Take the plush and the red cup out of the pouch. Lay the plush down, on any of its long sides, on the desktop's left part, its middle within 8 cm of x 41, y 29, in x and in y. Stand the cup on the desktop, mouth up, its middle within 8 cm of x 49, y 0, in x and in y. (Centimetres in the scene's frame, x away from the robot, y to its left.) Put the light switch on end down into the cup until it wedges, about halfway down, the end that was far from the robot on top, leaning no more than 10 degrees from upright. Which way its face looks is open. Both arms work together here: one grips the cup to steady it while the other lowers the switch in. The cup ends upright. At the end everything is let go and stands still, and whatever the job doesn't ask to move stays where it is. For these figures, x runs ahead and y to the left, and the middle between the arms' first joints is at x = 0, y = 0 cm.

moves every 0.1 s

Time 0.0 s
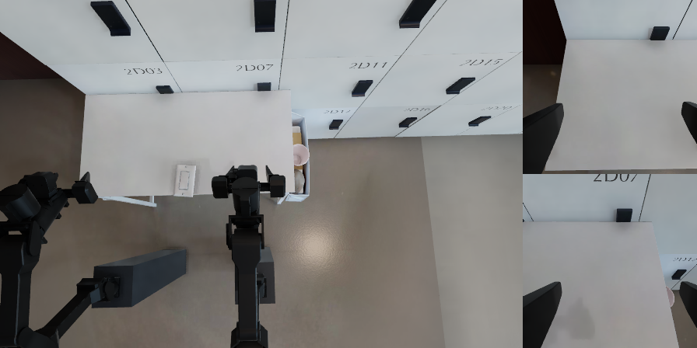C580 R489707288498563578600499503087 L364709281498565576600498504086

R501502502
R506506507497500499500
R512514513493500498500
R520521519491500498500
R526529523489499498500
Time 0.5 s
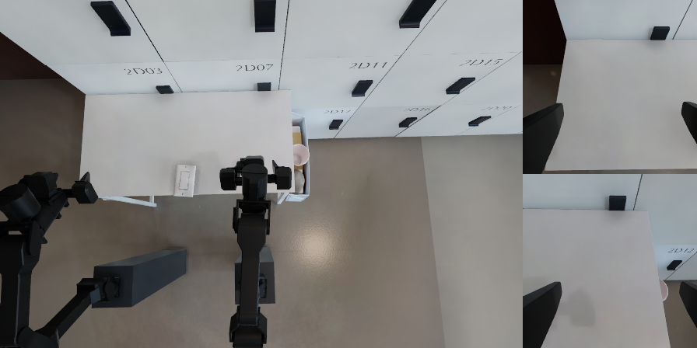C580 R495714294500571571600496503087 L364709281498565576600498504086

R533537526486499499500
R539543525484499500500
R544549523484499502500
R549554519485499503500
R551558514485499505500
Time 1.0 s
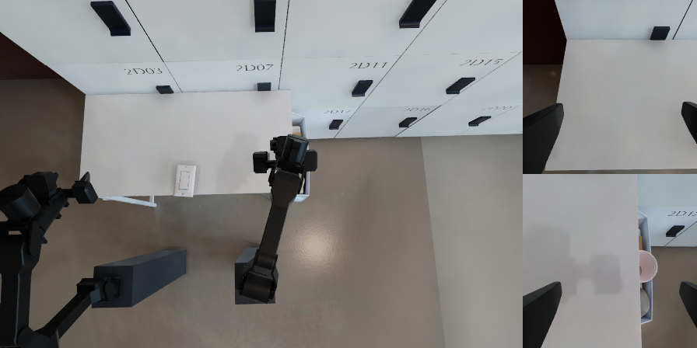C580 R513736305498586551600499506087 L364709281498565576600498504086

R551560508486499507500
R549560501488499508500
R547559496490499509500
R542554492492499509500
R535548490493500509500
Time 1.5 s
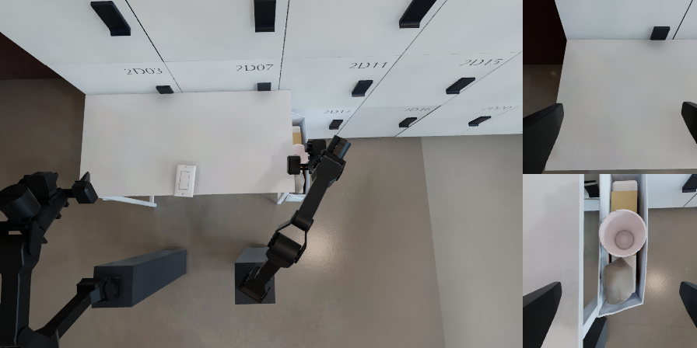C580 R539770304483594530599516506087 L364709281498565576600498504086

R527540489495500508500
R519529491497500506500
R511517494499500504500
R505505499
hold
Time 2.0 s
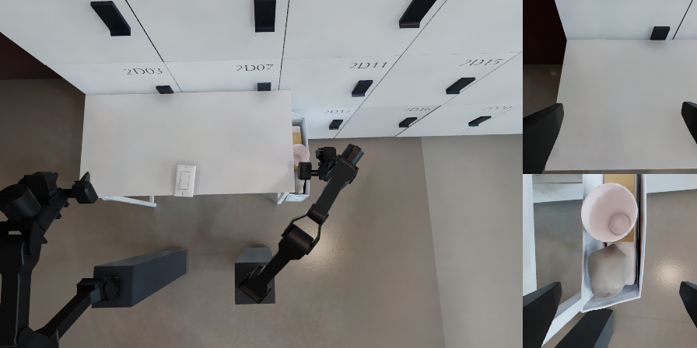C580 R546781301476594526597523505087 L364709281498565576600498504086

hold
hold
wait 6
R500507500498500501500
R500525498494498505500
R499546496490496509500
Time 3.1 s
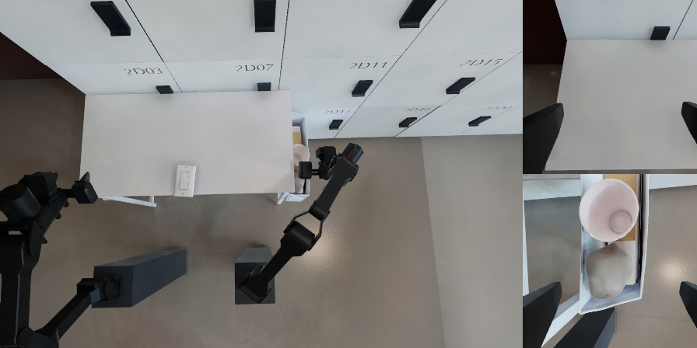C580 R546787301472594522596527505087 L364709281498565576600498504086

R497562491488496512500
R494565488488496513500
R492557487489496512500
R494536490493497508500
R497515495497499504500
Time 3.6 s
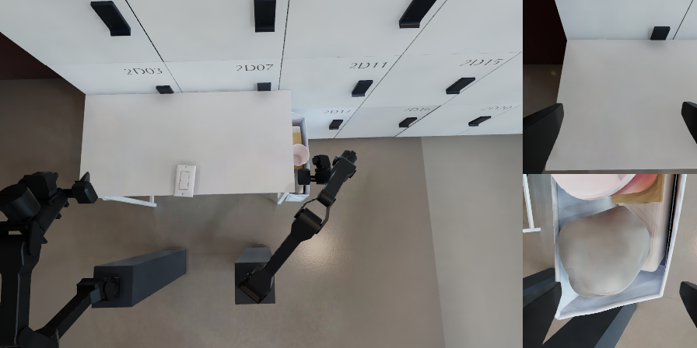C580 R543812295455589503589545505087 L364709281498565576600498504086

R499503499
hold
hold
hold
R496504500
R491508500
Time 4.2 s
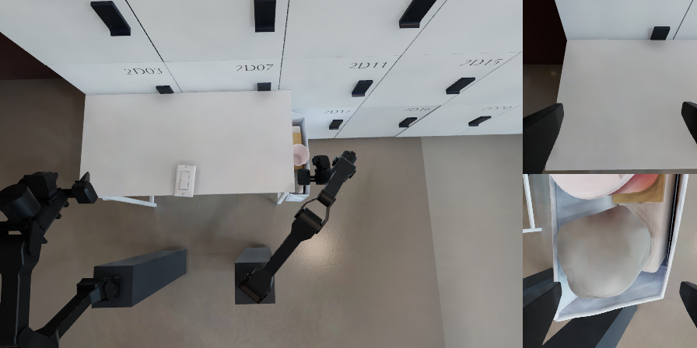C580 R542813295454589503589545505087 L364709281498565576600498504086

R488510499
R488509500
R490509501
R490508501
R490509500
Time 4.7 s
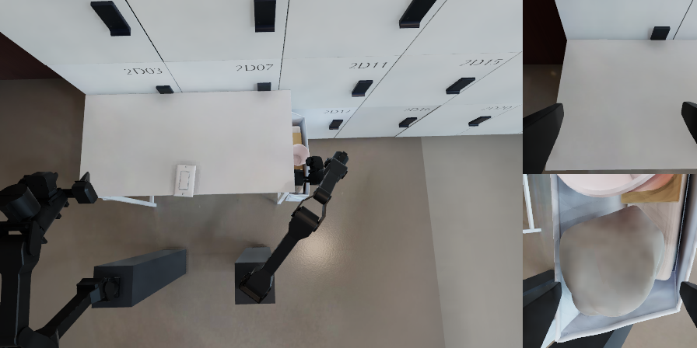C580 R536818295455589503589545505087 L364709281498565576600498504086

R491509499
R495509500
R497510500
R498510500
R498510500
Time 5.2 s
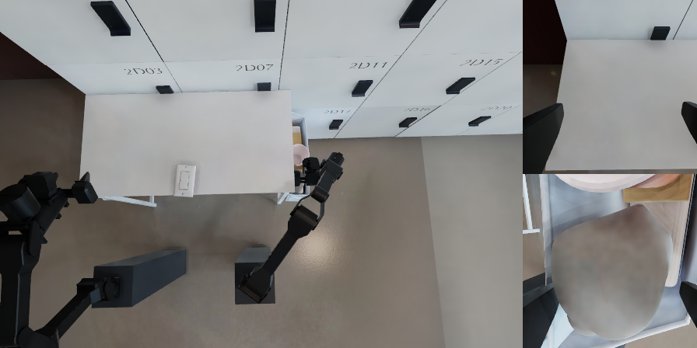C580 R534822295455589503589545505087 L364709281498565576600498504086

R499506500
hold
R500501500500500500494
R500500500500500500494
R500500500500500500488
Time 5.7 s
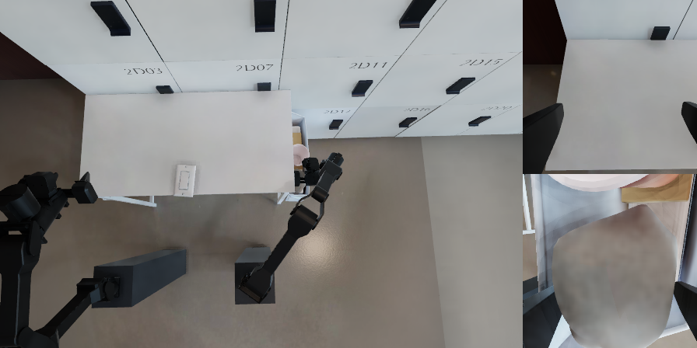C580 R534823295455589504589545505076 L364709281498565576600498504086

R499500500500500500488
R500500500500500500488
R500500500500500500488
R500500500500500500494
R500500500500500500488
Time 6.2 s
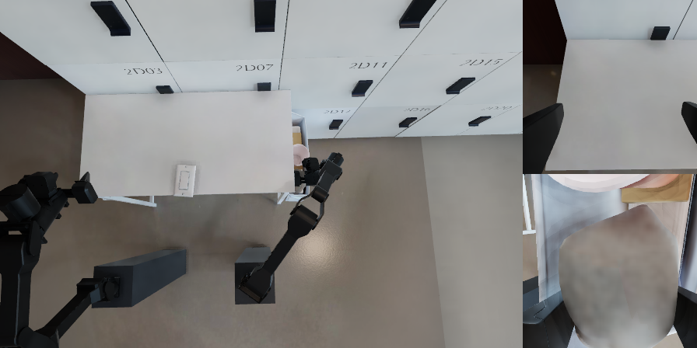C580 R534823295455589504589545505057 L364709281498565576600498504086

R500501500500500500494
R500500500500500500488
R500500500500500500488
R500500500500500500494
R500500499499500500488
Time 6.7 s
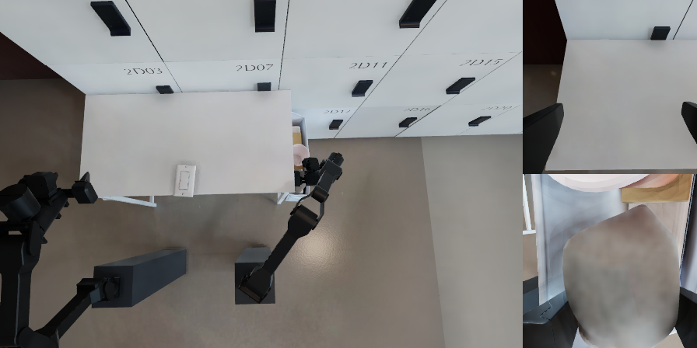C580 R534823295455589504589545505052 L364709281498565576600498504086

R500500500500500500494
R500500500500500500494
R502495499500500500494
R504489500500500500504
R505488501
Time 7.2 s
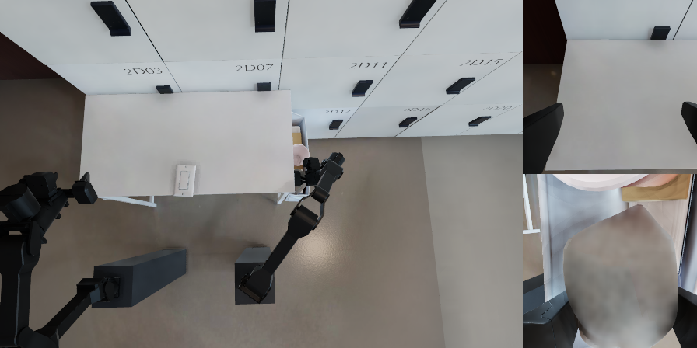C580 R535822295455589503589545504052 L364709281498565576600498504086

R507487501
R507487500
R508488500
R508488500
R509487500
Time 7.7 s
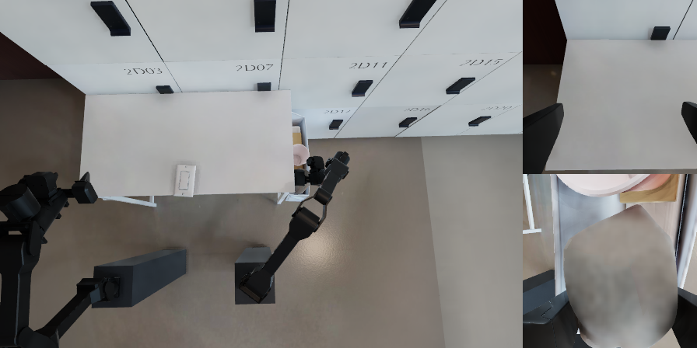C580 R538816295455589503589545505051 L364709281498565576600498504086

R508488500
R508488500
R509487500
R508488500
R504493500
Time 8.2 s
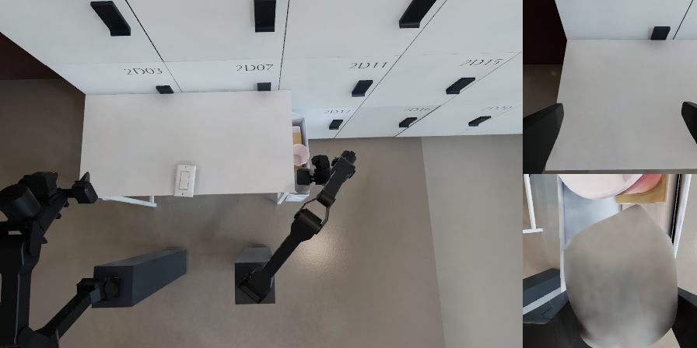C580 R542811295455589504589545504051 L364709281498565576600498504086

R502497500
hold
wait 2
R501495502500500499500
R503486505502501497500
R505472508505502495500
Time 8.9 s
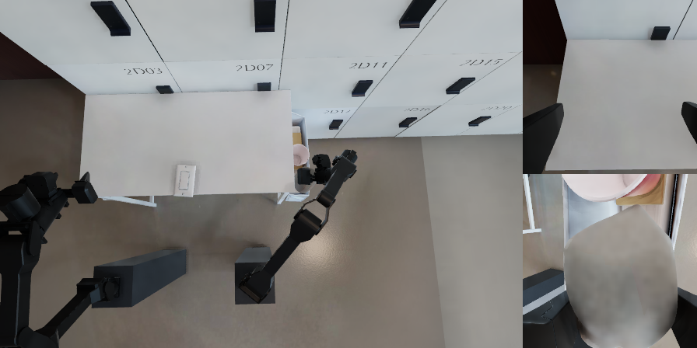C580 R542807295457590505590543505051 L364709281498565576600498504086

R505458510508502492500
R505447510510502490500
R504438509512503489500
R501434506513503489500
R499431503514504489500
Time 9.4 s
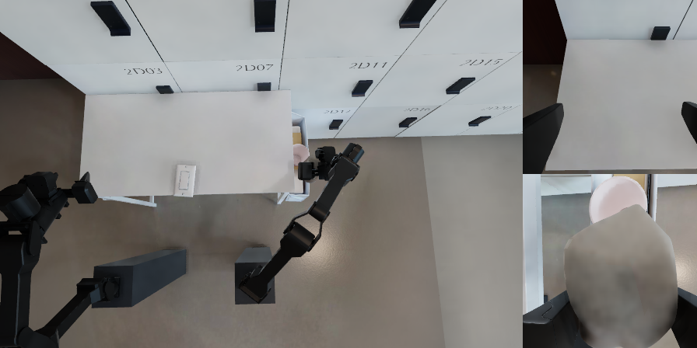C580 R544778300473593525596526508051 L364709281498565576600498504086

R495433498514504489500
R493436495514504489500
R491442492514503490500
R490450490513503491500
R490460490510503493500
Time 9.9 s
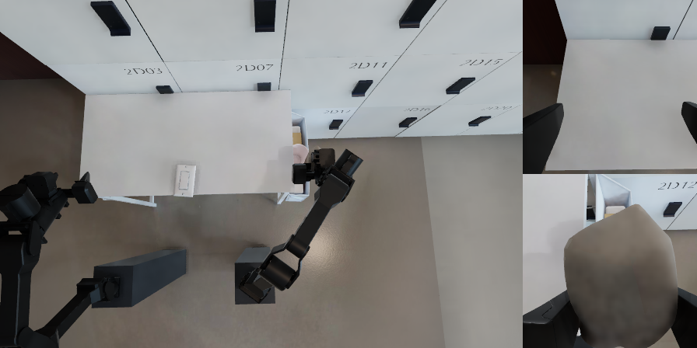C580 R541749297490588547600508506051 L364709281498565576600498504086

R492471492508502495500
R495483495505501497500
R499494497
hold
hold
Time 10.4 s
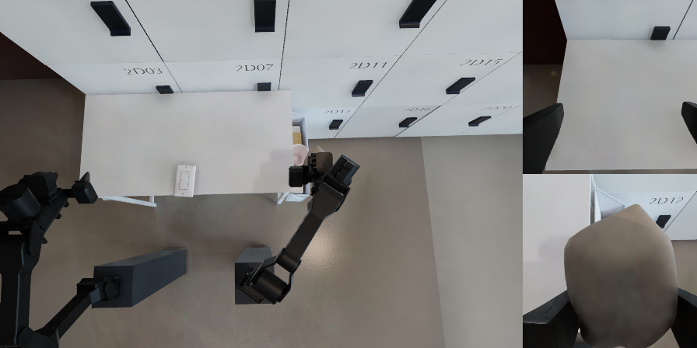C580 R539743295494585552600504504051 L364709281498565576600498504086

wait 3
R498499503500498499500
R490500512501493497500
R479501523502487495500
R468503534503480492500
R456503542505474489500
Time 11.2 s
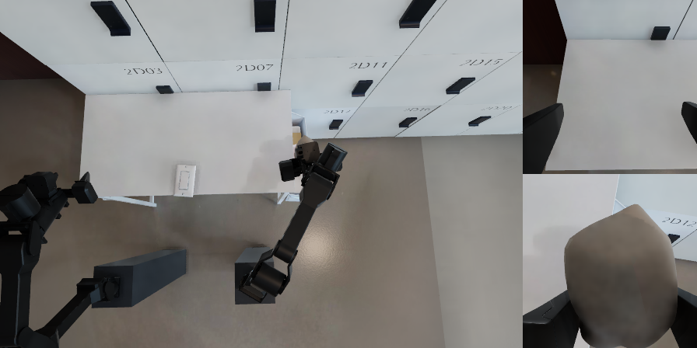C580 R529743305490584553597496526050 L364709281498565576600498504086

R442505548506469487500
R428506551508465486500
R414506550510461485500
R401508546511458484500
R388509538513457484500
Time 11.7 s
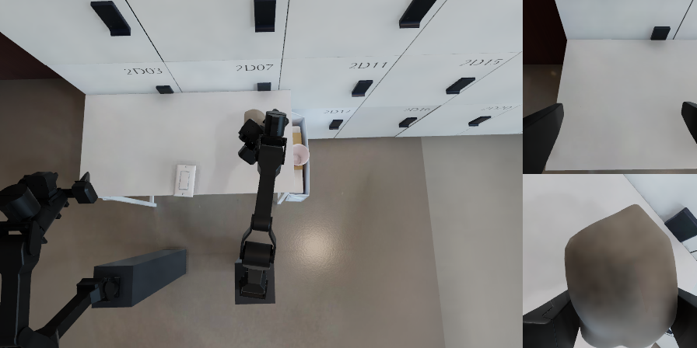C580 R486747329473579554556467576050 L364709281498565576600498504086

R378511527515456485500
R371510515517456485500
R367510502518457486500
R366511488519458488500
R370512474518460490500
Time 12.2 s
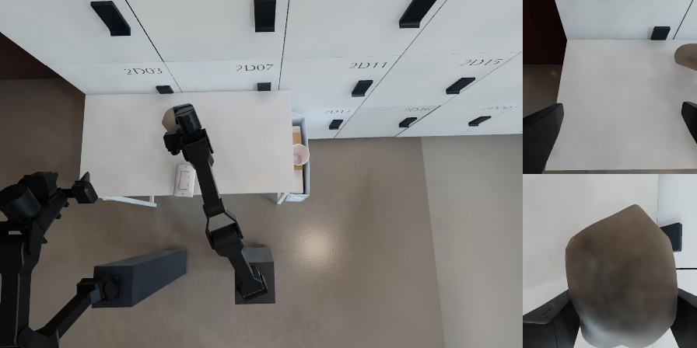C580 R420754329450572547482438576050 L364709281498565576600498504086

R379511463518462492500
R390510456518465493500
R404510452517469495500
R420509452515475496504
R436507457512480498500
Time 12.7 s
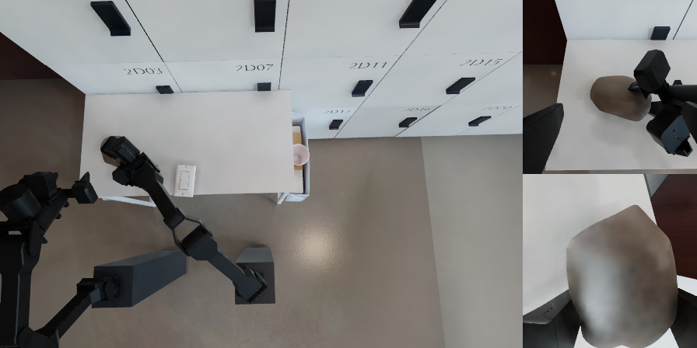C580 R371760305433566534444425535050 L364709281498565576600498504086

R455505467508485499500
R475503481505491499500
R491500494502497500500
R498500499
hold
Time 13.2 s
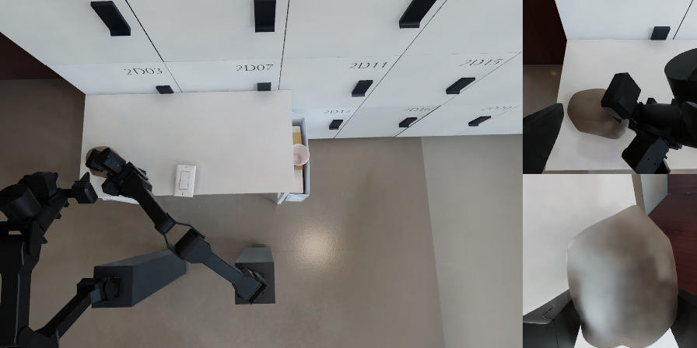C580 R362761298430565530440424524050 L364709281498565576600498504086

hold
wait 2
R500504500
R500507500
R500509500
R500511500
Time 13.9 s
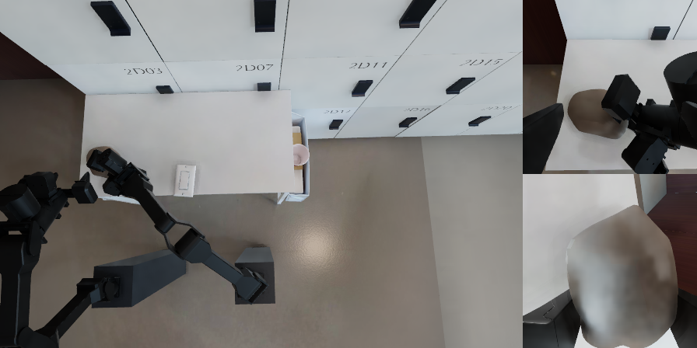C580 R362762298429564530441423524050 L364709281498565576600498504086

R500511500
R501512500
R501511499
R502509499
R502508499499500498537
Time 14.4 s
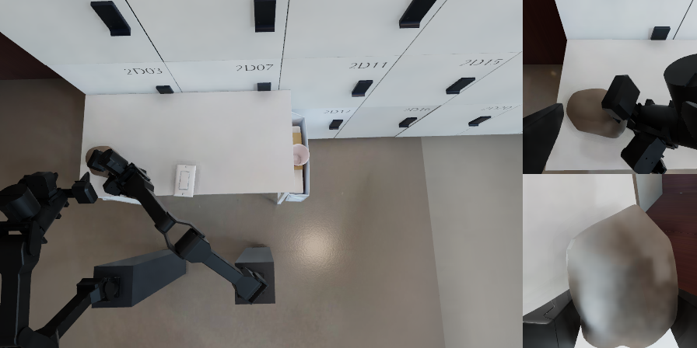C580 R361763298428562531442422523055 L364709281498565576600498504086

R501509498499500498537
R502508499499500498525
hold
hold
hold
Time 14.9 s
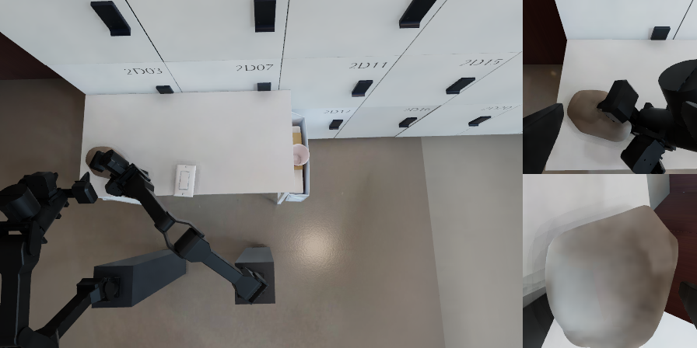C580 R362766298430565530440424525086 L364709281498565576600498504086

hold
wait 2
R506500498
R511499495
R511499495
R510496496499502501500
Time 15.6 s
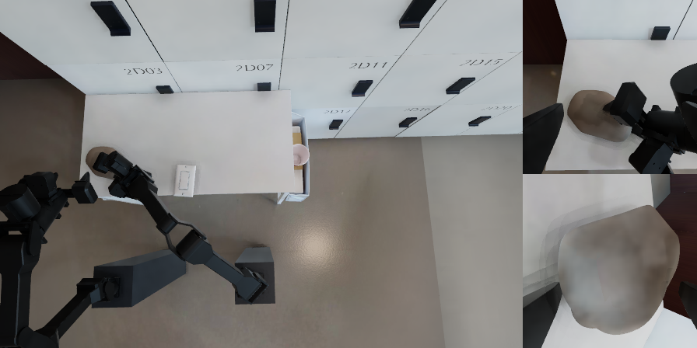C580 R366765296430565530440424525086 L364709281498565576600498504086

R510496495497503501500
R509496495496503501500
R507498497497503501500
R507495497494506502500
R509492495491509503500
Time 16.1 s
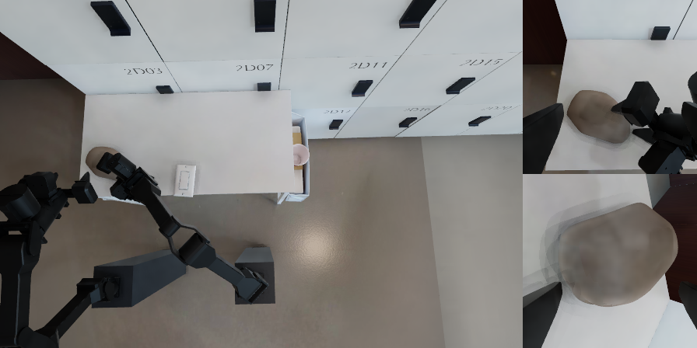C580 R370763295431565531444425535086 L364709281498565576600498504086

R506492497493507503500
R506494497493508503500
R508493496490510503500
R510490495488512504500
R510490495489512504500
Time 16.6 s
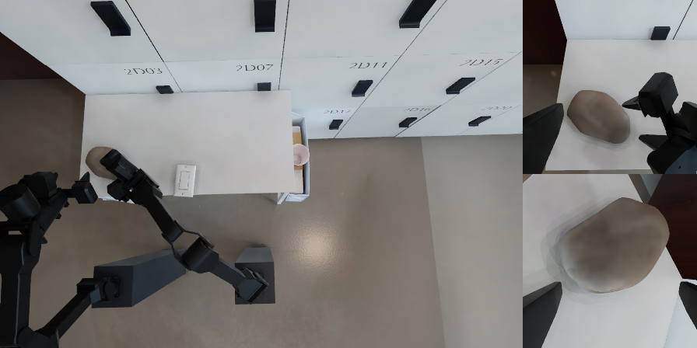C580 R374758293433567532456429555086 L364709281498565576600498504086

R506494497493507502500
R502499499497502500500
hold
hold
hold
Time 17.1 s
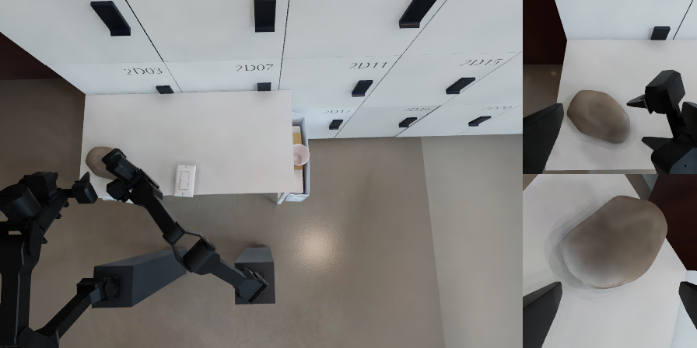C580 R375757293434567532459431560086 L364709281498565576600498504086

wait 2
R503500503500502501500
R514501513498505501500
R531502527494511501500
R547500539492516501500
R562501547489521502500
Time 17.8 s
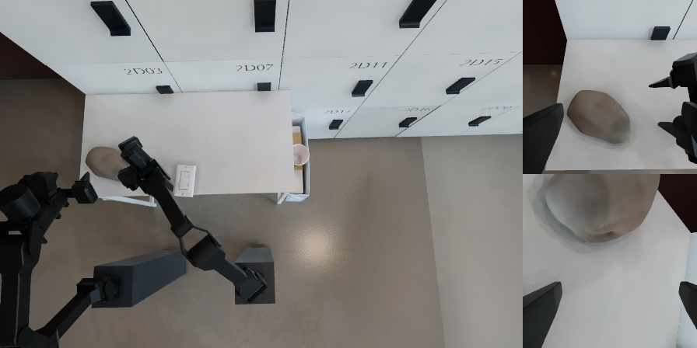C580 R389758305439570538472436572086 L364709281498565576600498504086

R576501551488525504500
R591502552486529505500
R604502548485533506500
R614502542484535507500
R622501533485537509500
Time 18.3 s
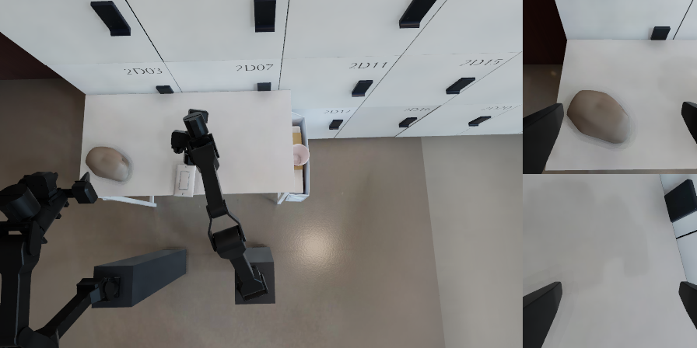C580 R438758330457576549523457587086 L364709281498565576600498504086

R627500522485538511500
R628500509486539512500
R626500498487539513500
R621499487488539513500
R613499476489537514500
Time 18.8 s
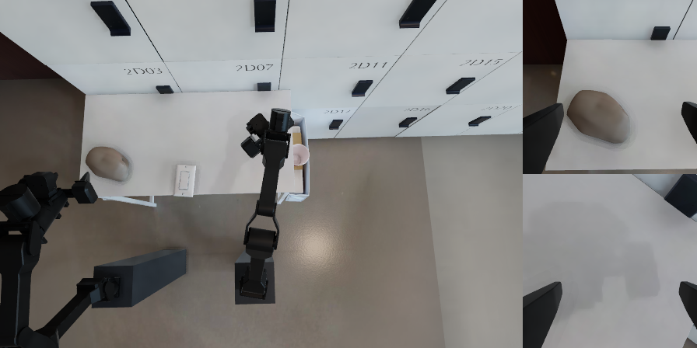C580 R495759333475581554577483562086 L364709281498565576600498504086

R603498469491535513500
R591499464492533513500
R577498463494529512500
R564498464495525510500
R550498469497521508500
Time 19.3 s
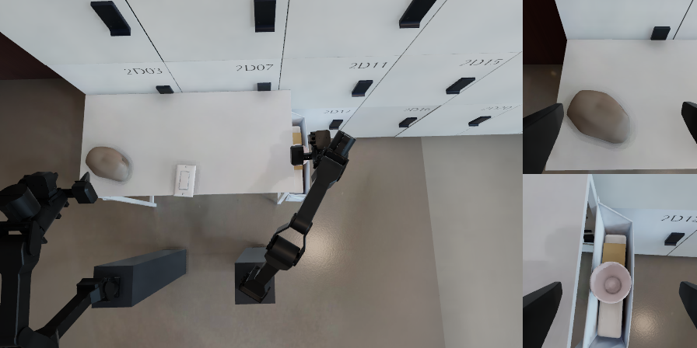C580 R542757315489584553599508509086 L364709281498565576600498504086

R534499477498515506500
R519498486499509504500
R507498494500503502500
hold
hold
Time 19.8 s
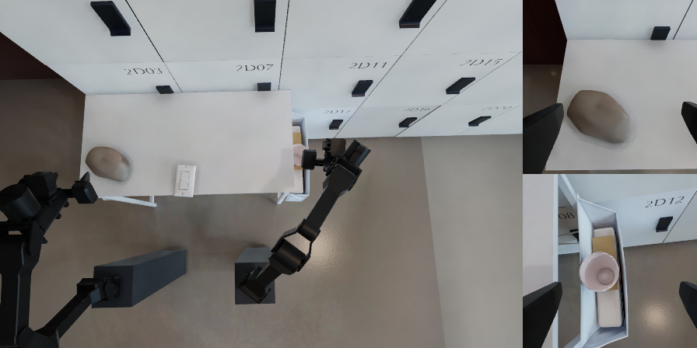C580 R550757310490584553599513497086 L364709281498565576600498504086

hold
hold
R501506503
R503524509
R505546515
R505564519
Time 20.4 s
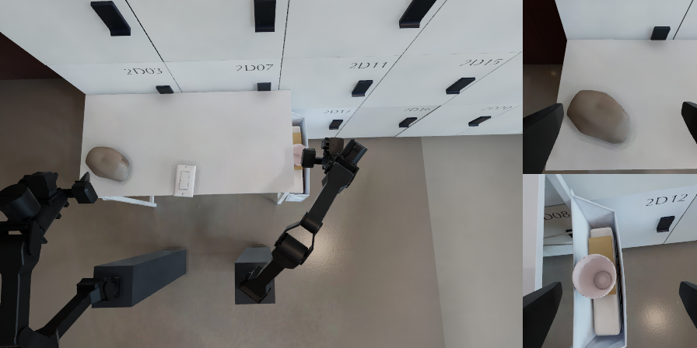C580 R551769315490584553599513498086 L364709281498565576600498504086

R503575518
R500577514
R497571509
R496557505
R497536502
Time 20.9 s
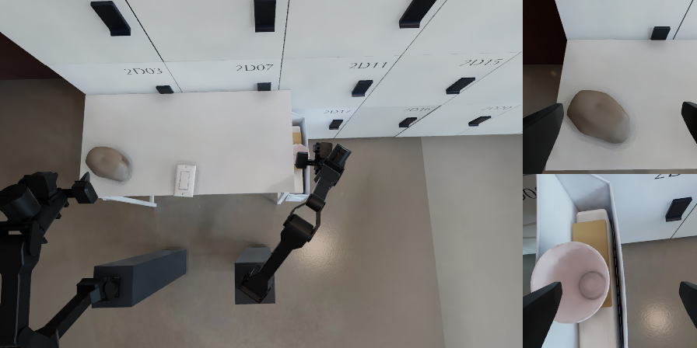C580 R549803319490584553599513498086 L364709281498565576600498504086

R499514501
R500503500
hold
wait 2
L502501502499500500500
L509504507496501498500
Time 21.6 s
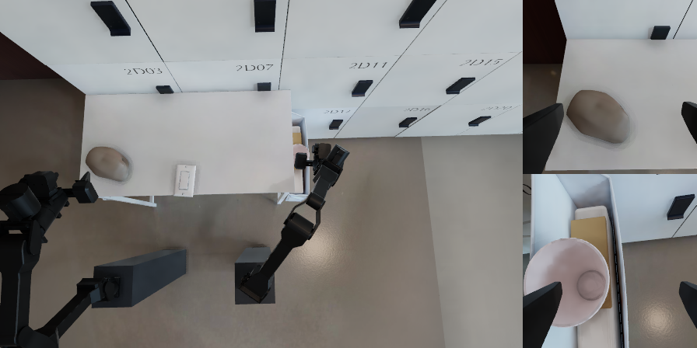C580 R549805319490584553599513498086 L364710282499566575600498504086

L518509515493502497500
L528514521489503496500
L538520525486504495500
L546526525484504496500
L554532524482503497500
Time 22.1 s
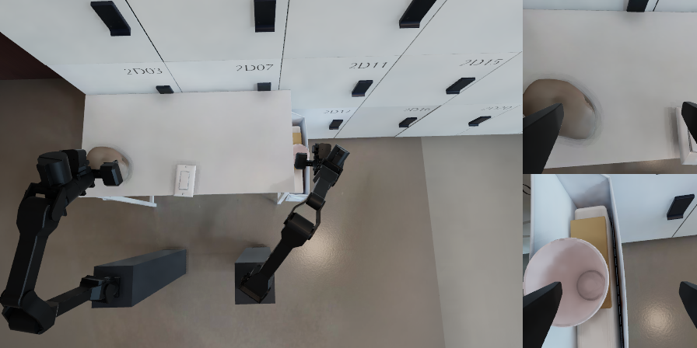C580 R549805319490584553599513498086 L379718292507579561600492500086

L560538521481503498500
L564544516480503500500
L565547510481503502500
L562548502483503504500
L558547495485502505500
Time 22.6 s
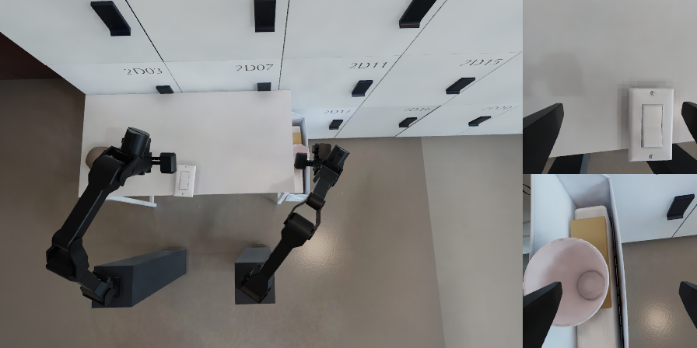C580 R549805319490584553599513498086 L413743299507595529600493497086

L551544491487502506500
L541539490489502506500
L530529491492501504500
L517517494496500502500
L507506497
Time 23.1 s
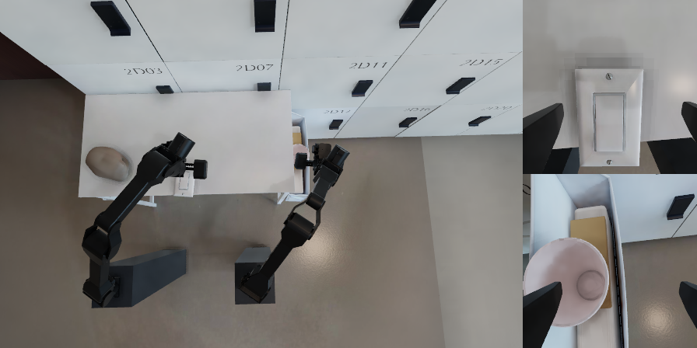C580 R549805319490584553599513498086 L429758294501599515600500496086

hold
hold
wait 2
R499505503500500500494 L498505501498500500500
R497511504500500500494 L496511503495500501500
R495514505500500500488 L496514504494500501500
